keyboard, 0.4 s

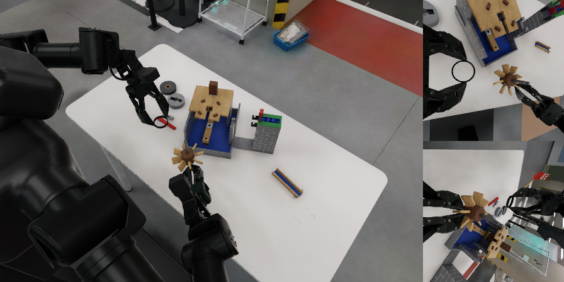R -74 883 490, -14 40 91, 89 -34 29, 6. L -189 840 660, 38 86 -33, -64 -2 -77, 52. Camera 976, -1 83 56, 100 1 0

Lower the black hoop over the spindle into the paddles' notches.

R> d4 x6 L> d25 r26 s28 e3 x41
